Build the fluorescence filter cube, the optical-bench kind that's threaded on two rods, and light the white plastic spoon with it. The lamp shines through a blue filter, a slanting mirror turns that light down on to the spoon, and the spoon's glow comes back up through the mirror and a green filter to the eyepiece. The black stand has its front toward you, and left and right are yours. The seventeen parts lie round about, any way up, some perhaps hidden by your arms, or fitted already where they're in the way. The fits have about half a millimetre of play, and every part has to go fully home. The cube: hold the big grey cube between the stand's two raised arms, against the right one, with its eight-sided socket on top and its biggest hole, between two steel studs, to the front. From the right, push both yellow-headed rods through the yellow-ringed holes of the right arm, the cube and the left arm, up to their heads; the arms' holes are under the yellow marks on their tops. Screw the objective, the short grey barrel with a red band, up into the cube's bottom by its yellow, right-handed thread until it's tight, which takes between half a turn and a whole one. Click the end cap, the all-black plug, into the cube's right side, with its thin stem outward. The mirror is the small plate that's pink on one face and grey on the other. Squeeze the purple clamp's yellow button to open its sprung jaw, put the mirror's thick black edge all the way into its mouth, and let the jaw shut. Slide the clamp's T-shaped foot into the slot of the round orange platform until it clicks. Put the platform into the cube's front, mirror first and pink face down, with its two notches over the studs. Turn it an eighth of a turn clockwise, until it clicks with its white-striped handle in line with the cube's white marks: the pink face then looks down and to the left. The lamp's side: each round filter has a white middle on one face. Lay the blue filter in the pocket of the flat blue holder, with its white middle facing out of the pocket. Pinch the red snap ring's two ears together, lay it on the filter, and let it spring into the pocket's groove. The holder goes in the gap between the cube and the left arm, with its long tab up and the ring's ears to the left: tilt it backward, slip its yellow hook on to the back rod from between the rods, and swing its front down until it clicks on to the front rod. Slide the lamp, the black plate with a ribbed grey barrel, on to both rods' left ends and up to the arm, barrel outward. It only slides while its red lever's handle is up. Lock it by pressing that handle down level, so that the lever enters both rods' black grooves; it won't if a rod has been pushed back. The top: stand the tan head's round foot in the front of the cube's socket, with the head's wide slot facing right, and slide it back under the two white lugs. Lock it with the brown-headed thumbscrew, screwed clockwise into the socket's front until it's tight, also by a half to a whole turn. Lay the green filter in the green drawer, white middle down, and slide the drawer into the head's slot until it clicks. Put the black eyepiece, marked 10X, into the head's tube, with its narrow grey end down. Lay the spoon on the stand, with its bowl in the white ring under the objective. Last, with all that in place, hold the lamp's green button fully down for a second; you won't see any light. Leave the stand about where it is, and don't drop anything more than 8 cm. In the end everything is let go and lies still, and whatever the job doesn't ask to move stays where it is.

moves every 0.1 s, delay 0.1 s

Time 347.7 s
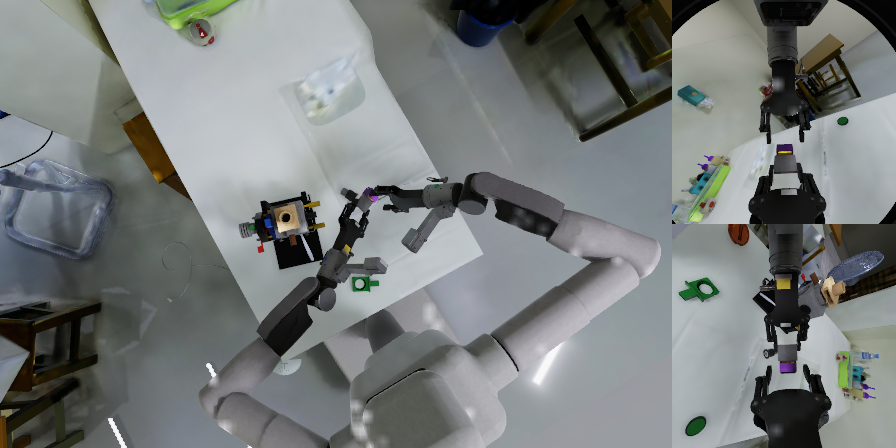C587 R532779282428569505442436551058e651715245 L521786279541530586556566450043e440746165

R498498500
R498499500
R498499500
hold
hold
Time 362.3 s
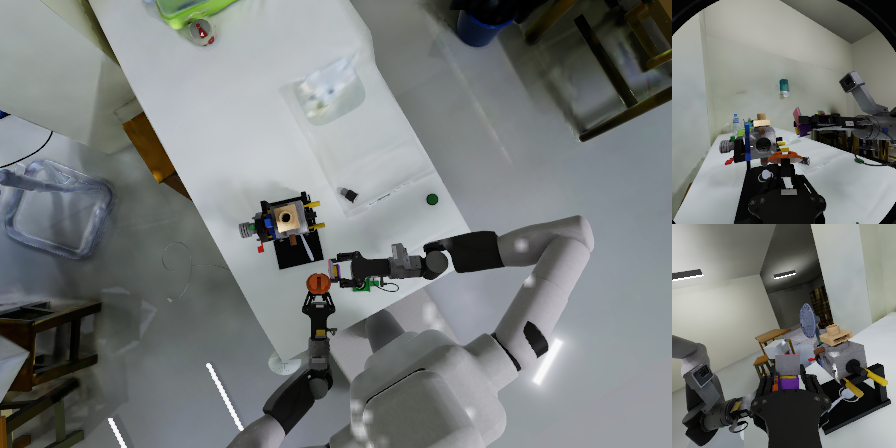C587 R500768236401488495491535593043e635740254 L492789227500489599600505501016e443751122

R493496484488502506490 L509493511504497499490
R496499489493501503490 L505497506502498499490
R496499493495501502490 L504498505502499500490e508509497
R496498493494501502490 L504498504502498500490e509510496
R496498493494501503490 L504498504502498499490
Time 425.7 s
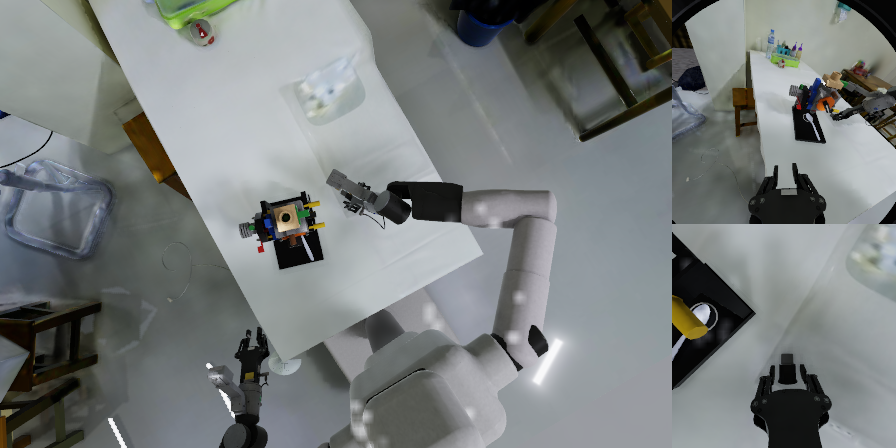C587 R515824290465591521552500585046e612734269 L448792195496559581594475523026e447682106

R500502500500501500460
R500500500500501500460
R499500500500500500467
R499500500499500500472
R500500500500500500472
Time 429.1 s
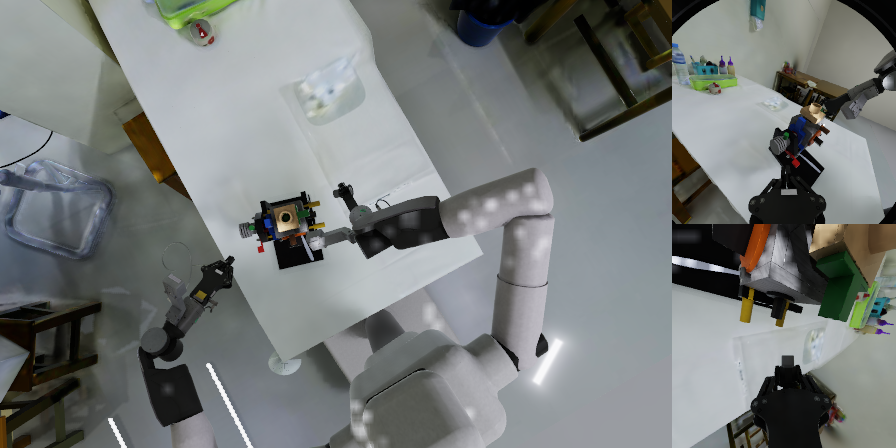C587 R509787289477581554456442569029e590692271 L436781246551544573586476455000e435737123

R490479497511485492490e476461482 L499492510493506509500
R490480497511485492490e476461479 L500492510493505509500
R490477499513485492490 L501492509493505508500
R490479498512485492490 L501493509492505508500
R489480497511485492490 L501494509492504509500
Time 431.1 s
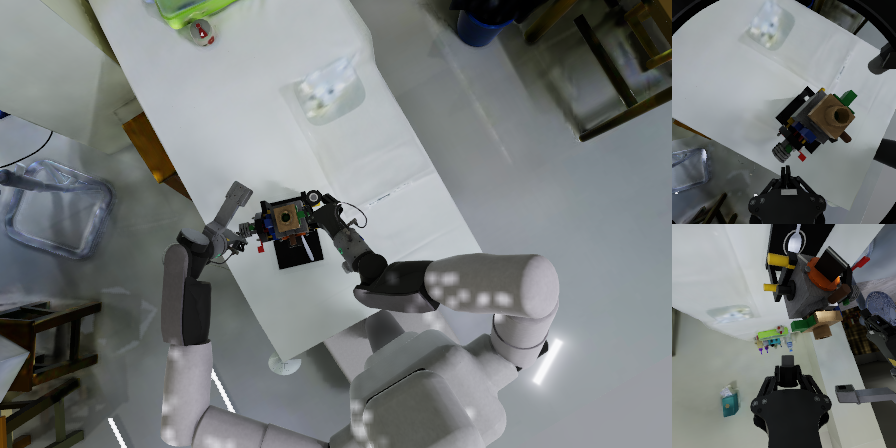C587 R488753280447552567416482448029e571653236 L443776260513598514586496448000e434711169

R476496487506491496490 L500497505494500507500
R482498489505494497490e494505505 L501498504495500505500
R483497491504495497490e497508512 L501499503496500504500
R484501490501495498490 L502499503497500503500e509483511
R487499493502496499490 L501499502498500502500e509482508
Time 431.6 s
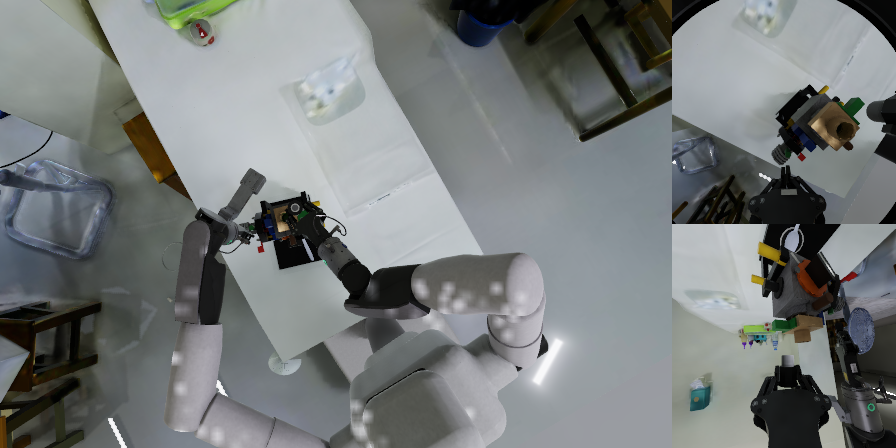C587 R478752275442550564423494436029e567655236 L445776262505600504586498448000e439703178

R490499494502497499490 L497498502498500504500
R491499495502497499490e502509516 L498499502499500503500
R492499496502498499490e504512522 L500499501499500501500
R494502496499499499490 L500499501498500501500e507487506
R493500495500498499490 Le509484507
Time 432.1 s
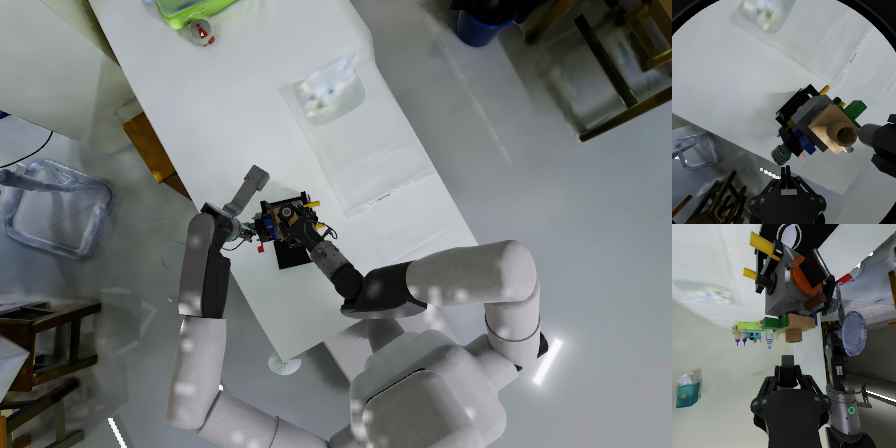C587 R474752272441550563427499432029e566658241 L445776263502600501586499448000e442698181

R492498496501498500490e501508512 L497498502499500503500
R495499497e504511518 L497499501
R499501499
Le502494501
Le502494501
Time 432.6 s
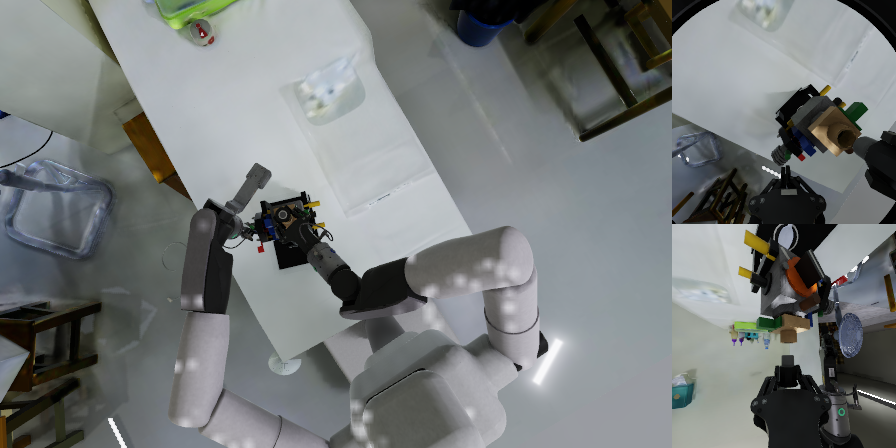C587 R472752271440550562428500431029e566661245 L446776263501600500586499448000e444694184

L498499500
hold
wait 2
R499503500
R499506500
R500508500500500499490e500513514
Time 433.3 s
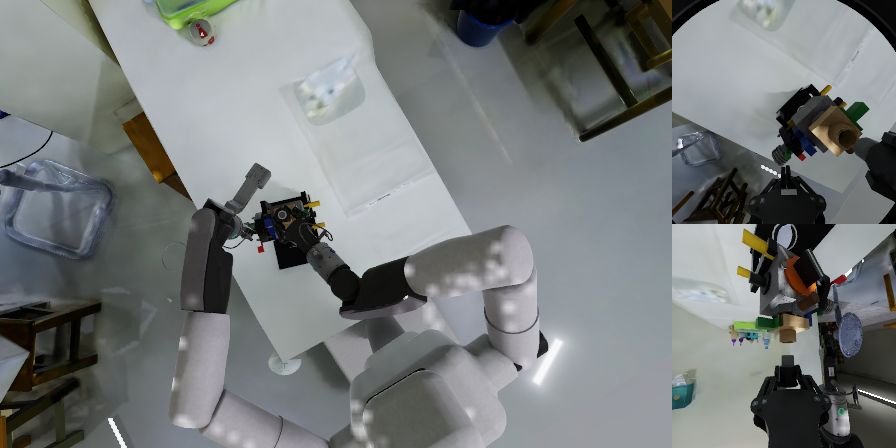C587 R471752271439550562428499431029e566662246 L445776263500600500586500448000e445693184

R500509500e502516518
R500510499498500499490
R500510499
R499508500
R499509500500500499490e500515514
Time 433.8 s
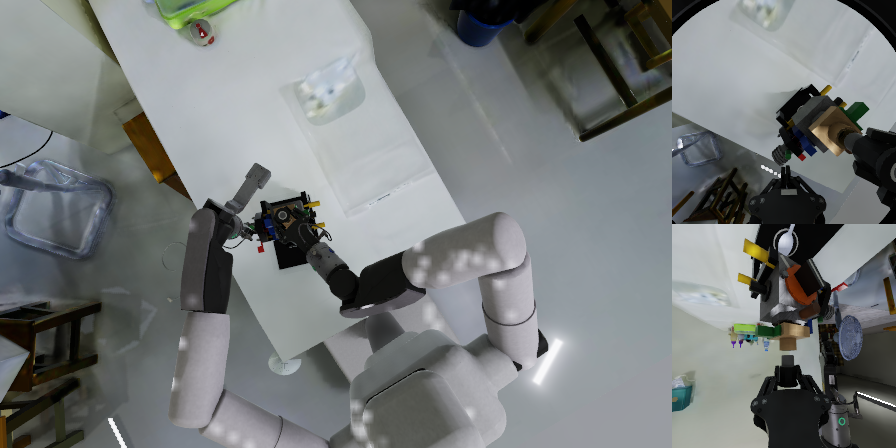C587 R471756271440551562428500430029e566667250 L445776263500600500586500448000e445693184

R500507499e502517516
R501509499
R500509499
R500509500
R500507500e501512510
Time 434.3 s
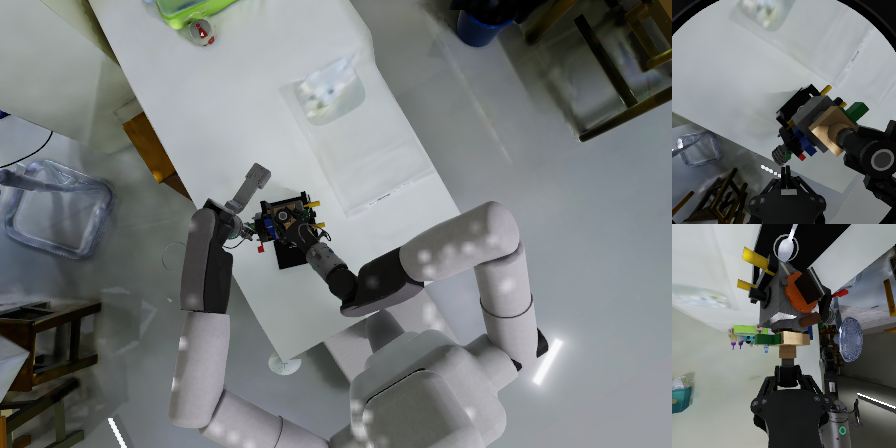C587 R471759271440551562428501430029e566672255 L445776263500600500586500448000e445693184

R500506500e502514511
R501509499
R501509499
R500506500
R500504500e501507505
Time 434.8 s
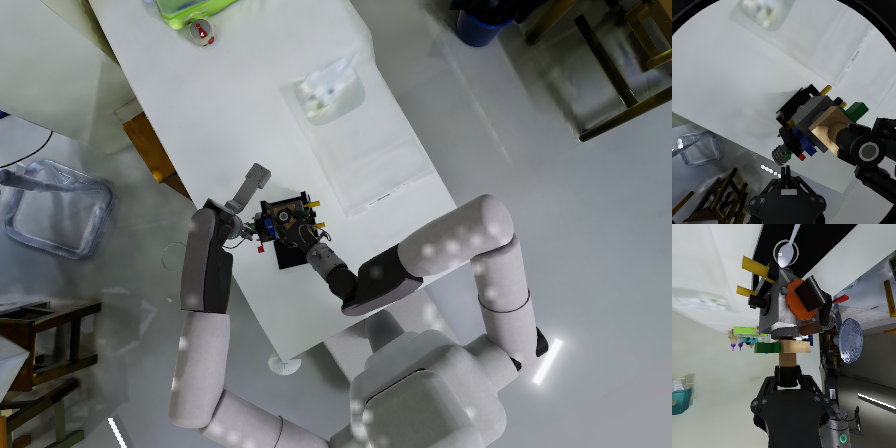C587 R471762271440551562428501430029e565676258 L445776263500600500586500448000e445693184

R500503500e502507505
R500500500
hold
hold
hold
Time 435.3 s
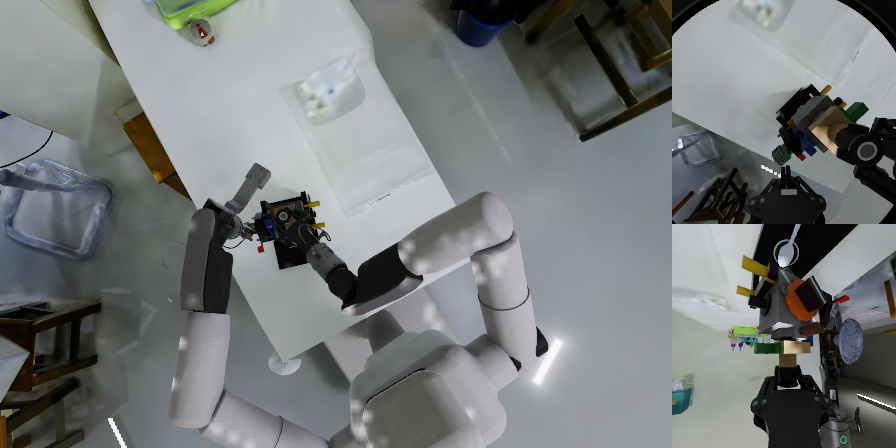C587 R471762271440551562428501430029e566678259 L445776263500600500586500448000e445693184

hold
R500500500500500500516
R500500500500500500516
R500500500500500500514
hold
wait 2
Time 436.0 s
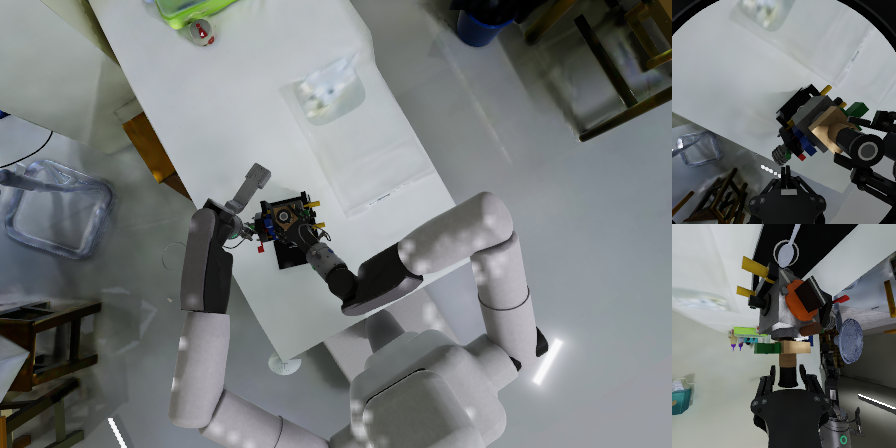C587 R471762271441551562428501430044e566677259 L445776263500600500586500448000e445693184

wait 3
R504496495
R509492491
R517485482
R523479476
R526475470
R527473469
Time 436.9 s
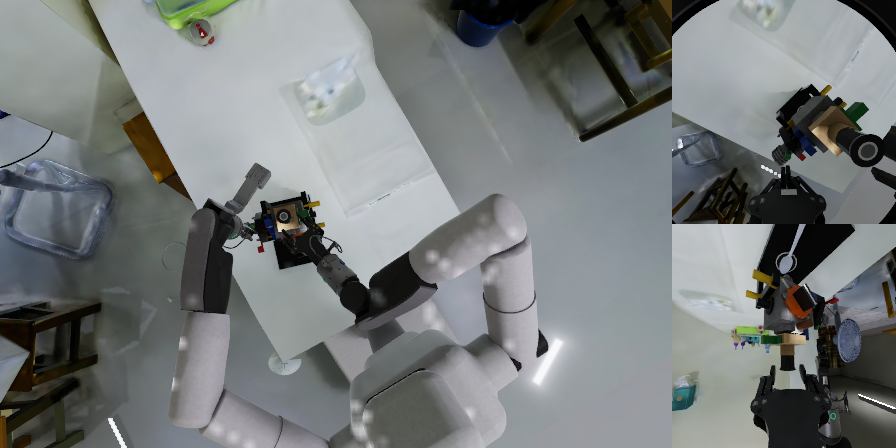C587 R479756263441552562428501431044e570673257 L445776263500600500586500448000e445693184

R516483481e510482488
R504492494e503489492
R500498500
hold
hold
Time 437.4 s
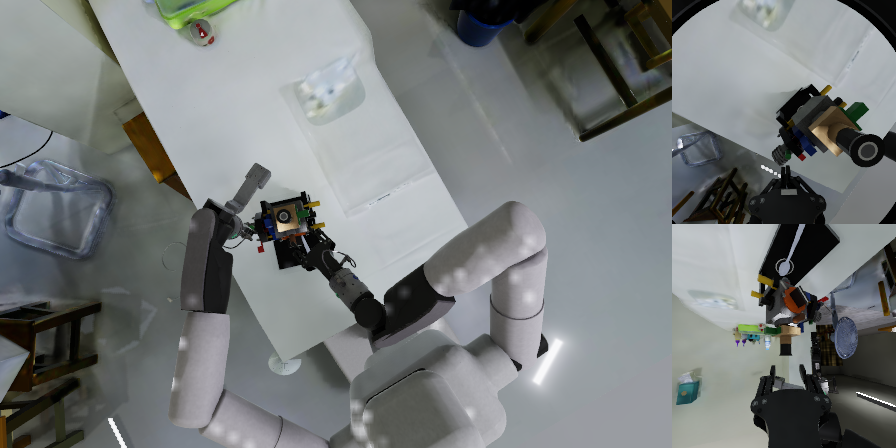C587 R484750257440551562428501431044e574667254 L445776263500600500586500448000e445693184

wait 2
L501503500
L503507501
L505510500
L505510500e505497505
L505510501e506494505
L500508500
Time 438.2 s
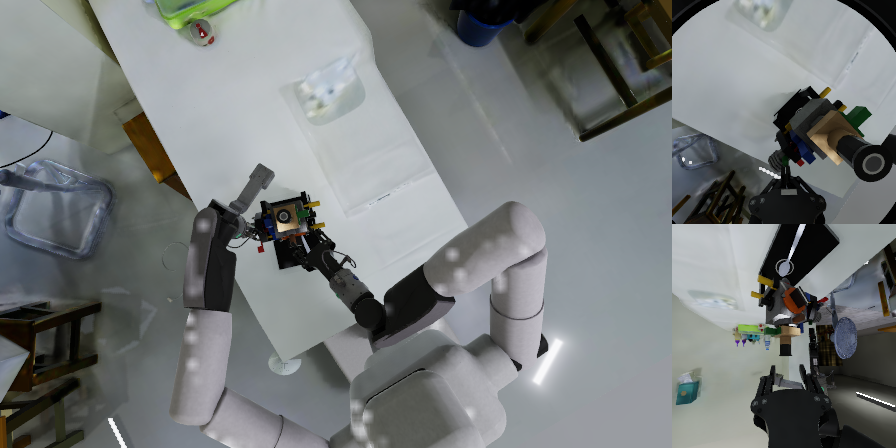C587 R484751257440551562428501430044e574667254 L447779264501600500586499449000e445694185

L502508500
L503507500
L503507500
L501507500e505497504
L501508500e505495505
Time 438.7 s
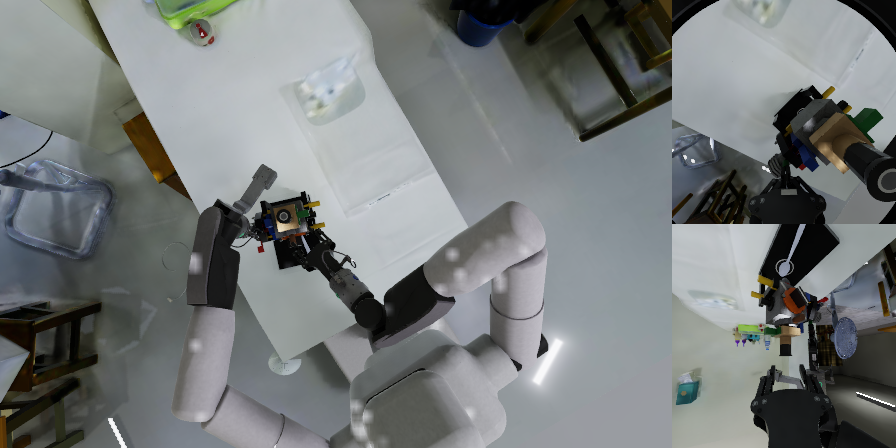C587 R484751257440551562428501430044e574667254 L448783264501600500586500448000e446694186

L497505499
L498504499
L499503499
L500503498
L500503498
L500503498
L500503498
L500503498
L500503498
L500503498
L500503498
L500503498
L500503498
L500503498
L500503498
L500503498
L500503498
L500503498
L500503498
L500503498
L500503498
L500503498
L500503498
L496484497
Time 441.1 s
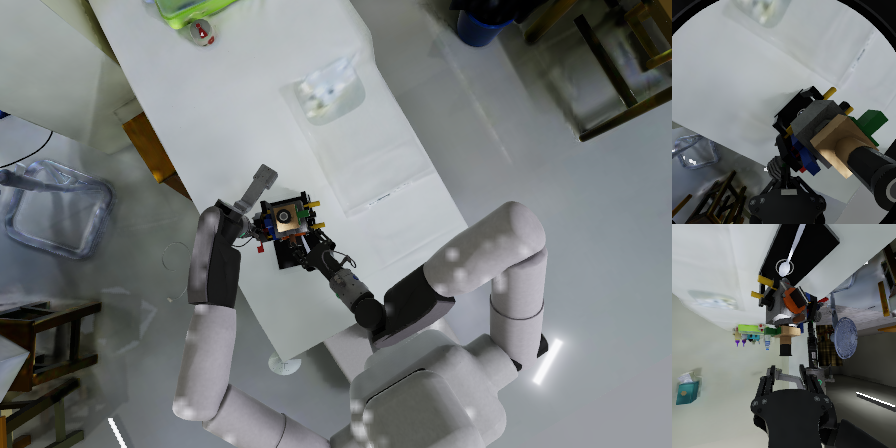C587 R484751257440551562428501430044e574667254 L448784264500600501586500448000e447692186

L491464496
L473458496500500502530
L460465494501499502530
L471482495500499501523
L488493499500499501506
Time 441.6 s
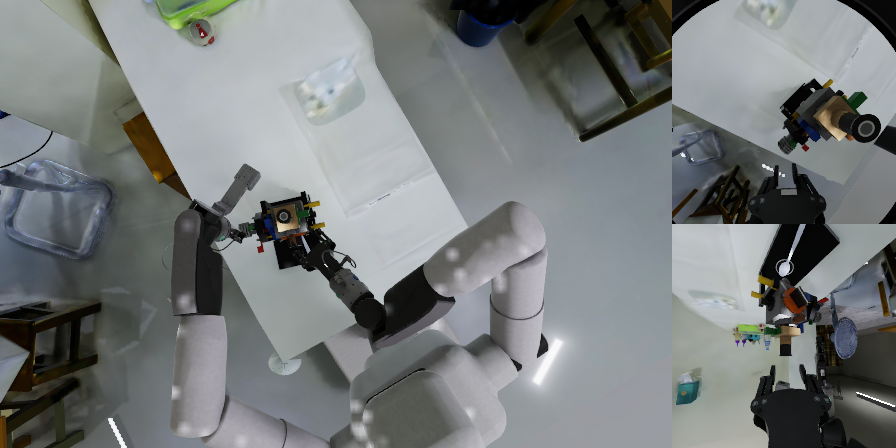C587 R484751257440551562428501430044e574667254 L438770262500600500585500448026e448685183

hold
hold
hold
hold
hold
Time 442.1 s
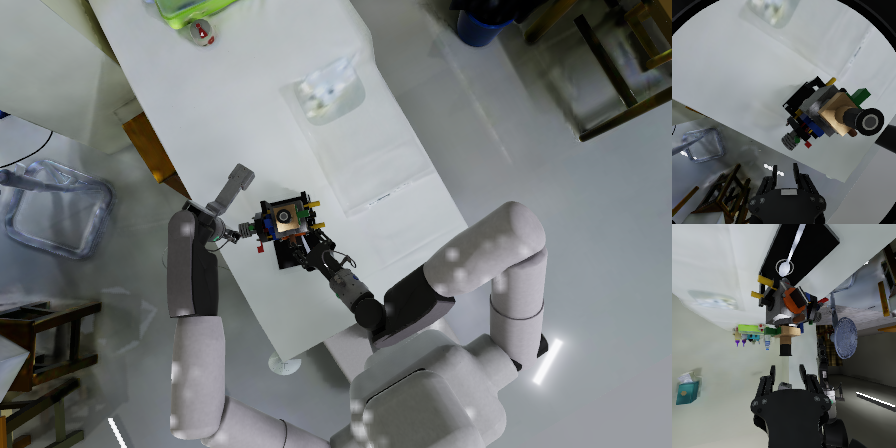C587 R484751257440551562428501430044e574667254 L437769261500600500586500448030e448684183

hold
hold
hold
hold
hold
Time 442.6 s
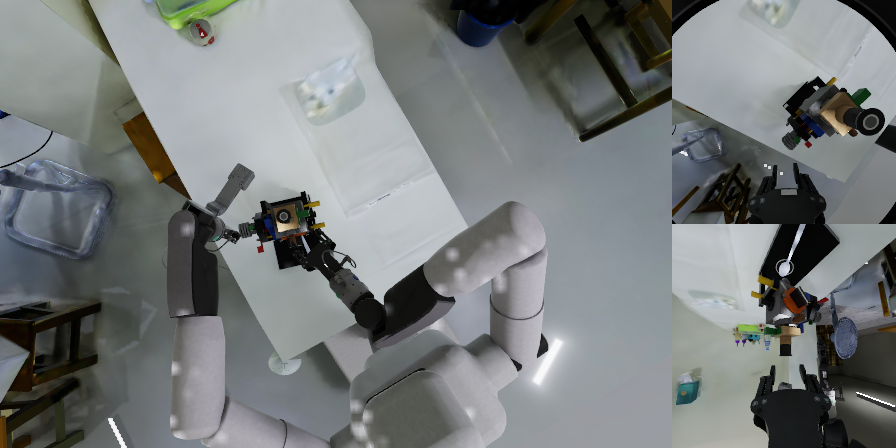C587 R484751257440551562428501430044e574667254 L437769262499600500586500448030e448684183

hold
hold
hold
hold
hold
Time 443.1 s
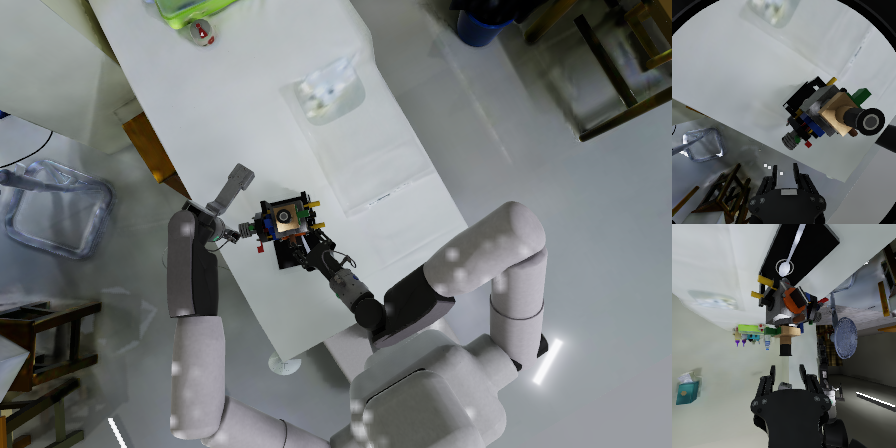C587 R484751257441551562428501430044e574667254 L437769262499600500586500448030e448684183

done
